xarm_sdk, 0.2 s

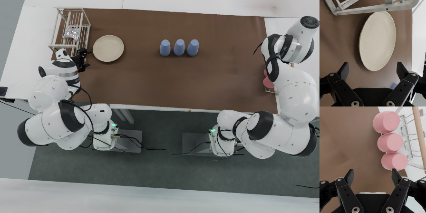R 373 -605 245, 10 -15 -98, -43 -90 10, 78. L 407 500 125, 67 -35 -65, 58 -29 76, 87. Camera -222 12 1168, 30 1 -95, 5 -100 0
right.set_servo_cartesian([373.0, -604.8, 244.9, 174.4, -8.9, -24.9])
right.set_gripper_position(752)
left.set_servo_cartesian([407.4, 500.2, 124.7, 130.8, 0.2, 63.0])
left.set_gripper_position(845)

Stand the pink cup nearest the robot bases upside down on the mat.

right.set_servo_cartesian([350.7, -638.4, 240.1, 175.5, -12.1, -33.6])
right.set_gripper_position(754)
left.set_servo_cartesian([407.5, 500.1, 124.8, 130.8, 0.2, 62.9])
left.set_gripper_position(850)
